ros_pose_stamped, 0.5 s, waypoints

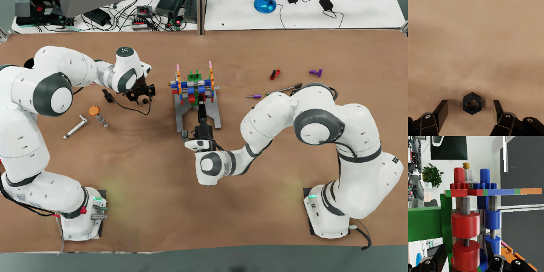R 389 13 233, 96 9 27, -27 -2 96, 56. L 517 307 16, -3 -1 -100, 28 -96 0, 60. Camera -177 3 1172, 39 0 -92, -1 -100 0
right_pose: {position: {x: 0.3888, y: 0.0133, z: 0.2328}, orientation: {x: 0.404, y: 0.447, z: 0.587, w: 0.540}}
right_gripper: {position: 0.0564}
left_pose: {position: {x: 0.5171, y: 0.3068, z: 0.0165}, orientation: {x: 0.990, y: 0.142, z: -0.015, w: 0.004}}
left_gripper: {position: 0.0597}

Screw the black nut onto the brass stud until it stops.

right_pose: {position: {x: 0.3886, y: 0.0143, z: 0.2333}, orientation: {x: 0.405, y: 0.445, z: 0.592, w: 0.536}}
right_gripper: {position: 0.0561}
left_pose: {position: {x: 0.5205, y: 0.3053, z: 0.0133}, orientation: {x: 0.990, y: 0.142, z: -0.017, w: 0.003}}
left_gripper: {position: 0.0602}
